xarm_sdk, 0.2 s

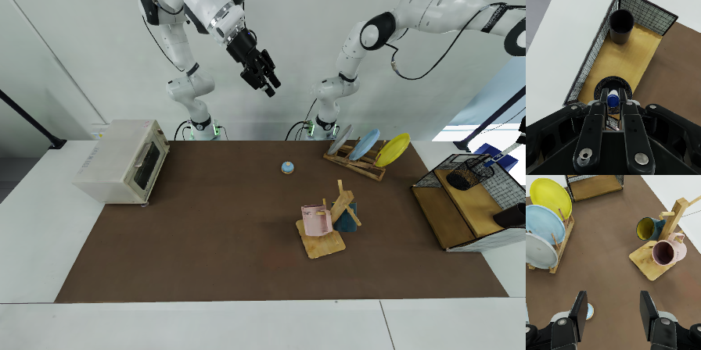R 456 10 488, 27 65 -71, 92 -39 -1, 50. L 584 769 400, 32 15 -93, 42 -91 0, 15. Camera 1009 -38 799, -60 2 -80, 2 100 1
right.set_servo_cartesian([456.0, 9.9, 488.3, -179.5, -44.9, 67.0])
right.set_gripper_position(484)
left.set_servo_cartesian([584.4, 769.4, 399.8, -179.9, -20.9, 24.9])
left.set_gripper_position(142)

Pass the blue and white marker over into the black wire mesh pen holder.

right.set_servo_cartesian([456.2, 9.6, 488.3, -179.6, -44.9, 67.0])
right.set_gripper_position(488)
left.set_servo_cartesian([583.0, 768.1, 387.8, -180.0, -20.9, 25.0])
left.set_gripper_position(0)
